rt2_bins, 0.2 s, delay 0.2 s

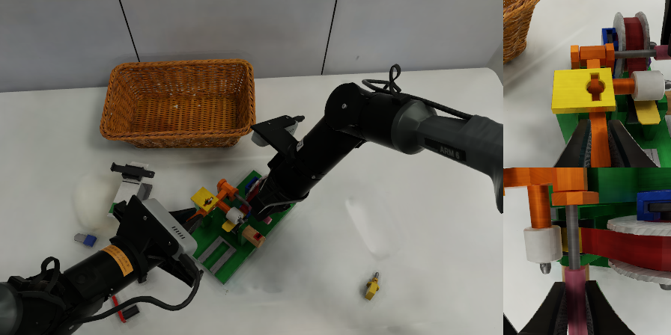R 267 -24 112, -16 53 -83, 60 -62 -51, 10. L 256 86 120, 62 -63 -46, -72 -70 -1, 10. Camera -1 15 684, 52 -4 -85, -9 -100 0

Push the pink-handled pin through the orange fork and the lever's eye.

0 131 130 128 128 128 128 255 128 128 128 128 128 128 255
